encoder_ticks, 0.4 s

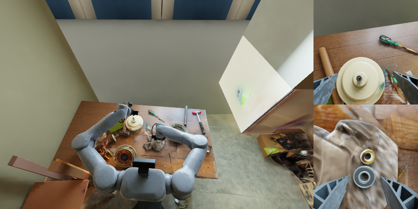R joints -11 -56 -11 -97 155 27 -70, 400 -70 32, 8 1 -100, 8 -100 0, 44. L joints 5 -38 -13 -96 -134 50 59, 557 181 246, 56 -10 -82, -17 -98 1, 82. Camera -95 -62 1204, 62 3 -78, 6 -100 1
1926,1410,1925,945,3817,2352,1252,44,2104,1615,1901,951,524,2617,2717,82

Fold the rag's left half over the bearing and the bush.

1960,1421,1941,918,3858,2352,1217,40,2104,1615,1901,951,524,2617,2717,83
